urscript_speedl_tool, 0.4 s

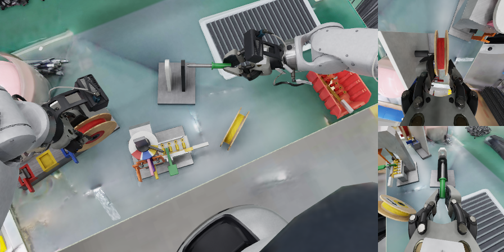R 97 761 360, -92 38 0, 0 0 100, 13. L -238 691 166, 19 96 18, 59 4 -81, 28. Camera 891, 0 97 25, 100 0 0

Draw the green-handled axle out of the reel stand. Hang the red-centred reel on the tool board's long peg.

speedl(in_tool([0.000, 0.000, 0.000, 0.00, 0.00, 0.00]), a=5) # right
rq_move(255) # right
speedl(in_tool([0.000, -0.025, 0.000, 0.00, 0.00, 0.00]), a=5) # left
rq_move(255) # left
